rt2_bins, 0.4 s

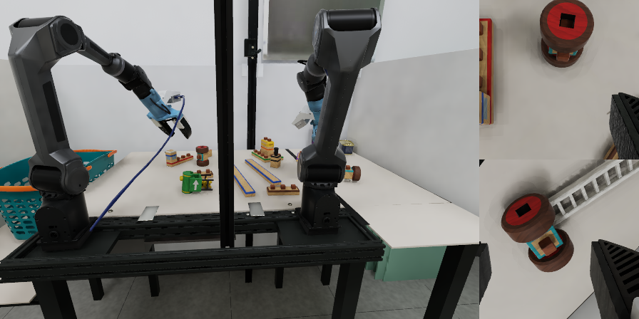R 227 -423 123, 20 -44 -87, 68 -58 45, 58. L 375 94 142, 41 -43 -80, -65 -76 7, 79. Camera -494 -54 318, 95 -8 -31, -9 -100 0

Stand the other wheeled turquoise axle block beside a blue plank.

0 126 144 140 138 104 118 96 149 101 116 126 120 115 42
